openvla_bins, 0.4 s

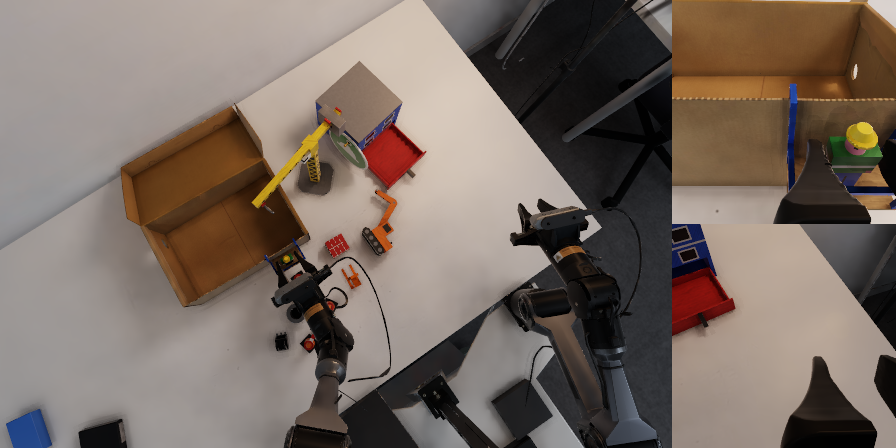R 401 -34 889, -14 -67 73, 97 -22 -2, 34. L -109 86 988, -49 -71 51, 85 -51 9, 40. Camera 1088, 0 -16 -99

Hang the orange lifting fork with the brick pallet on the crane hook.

128 128 128 128 128 128 88 136 142 120 128 128 128 103
